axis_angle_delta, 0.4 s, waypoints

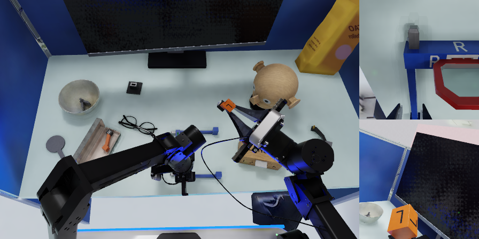R 286 -126 358, 63 76 18, 69 -65 33, 12. L 233 -44 47, 0 -26 -96, 100 -2 0, 20. Camera -4 -5 864, 46 -1 -89, -2 -100 0

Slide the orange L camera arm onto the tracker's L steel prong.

right rotation: -0.12 0.97 -0.19 0.1; gripper: 0.0
left position: 0.0 -0.7 -3.2; rotation: 0.10 0.99 0.13 0.4; gripper: 1.9
